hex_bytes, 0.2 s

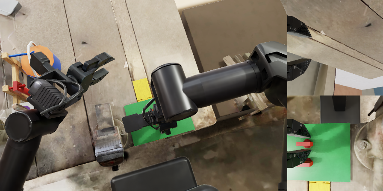R 63 863 119, -1 100 0, -26 -1 97, 30. L -119 737 296, 49 64 59, 41 -77 49, 54. Camera 890, 0 97 25, 100 0 0

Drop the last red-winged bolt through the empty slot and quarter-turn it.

80380F7E67F680B7FBB51800800800800800800778
